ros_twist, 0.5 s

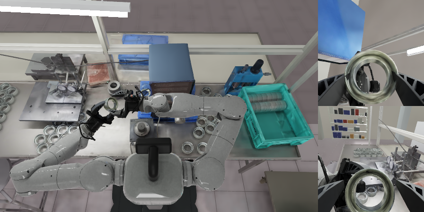R 347 210 337, 19 95 -24, 98 -18 7, 80. L 346 230 319, 49 -67 55, 7 66 75, 67. Camera -155 -14 1159, 51 -1 -86, 0 -100 1

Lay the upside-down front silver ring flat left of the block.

right_twist: {linear: {x: 0.000, y: 0.000, z: 0.001}, angular: {x: 0.01, y: -0.02, z: 0.00}}
right_gripper: {position: 0.056}
left_twist: {linear: {x: -0.005, y: -0.021, z: 0.017}, angular: {x: 0.00, y: 0.00, z: 0.00}}
left_gripper: {position: 0.056}
